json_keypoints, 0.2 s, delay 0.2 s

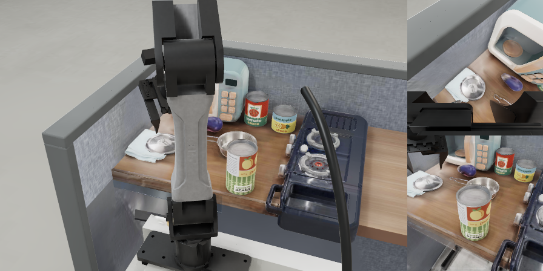R 307 169 78, 39 39 -83, 69 -72 -1, 74. Camera -505 -198 629, 79 28 -55, 33 -94 0
{"arm": {"points": [260.0, 121.9, 177.3, 274.7, 202.8, 78.1, 339.7, 135.4, 77.0]}}

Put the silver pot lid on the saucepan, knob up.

{"arm": {"points": [262.3, 127.3, 167.4, 273.5, 209.1, 68.6, 340.3, 144.2, 66.4]}}
